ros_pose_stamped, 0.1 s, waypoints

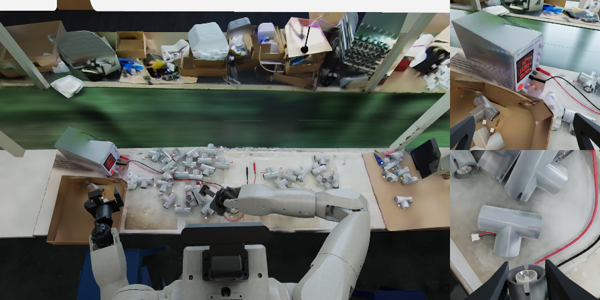R 420 19 78, 17 26 -95, 86 -51 1, 33. L 433 480 213, 90 26 -36, 28 -96 2, 89. Camera 29 20 1322, 48 -3 -88, -2 -100 2
right_pose: {position: {x: 0.4200, y: 0.0194, z: 0.0777}, orientation: {x: -0.857, y: -0.492, z: -0.138, w: 0.071}}
right_gripper: {position: 0.0332}
left_pose: {position: {x: 0.4331, y: 0.4798, z: 0.2131}, orientation: {x: -0.815, y: -0.123, z: -0.561, w: 0.073}}
left_gripper: {position: 0.0894}

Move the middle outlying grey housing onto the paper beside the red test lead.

right_pose: {position: {x: 0.4068, y: 0.0460, z: 0.0782}, orientation: {x: -0.857, y: -0.490, z: -0.139, w: 0.074}}
right_gripper: {position: 0.0178}
left_pose: {position: {x: 0.4312, y: 0.4813, z: 0.2111}, orientation: {x: -0.817, y: -0.115, z: -0.561, w: 0.071}}
left_gripper: {position: 0.0893}
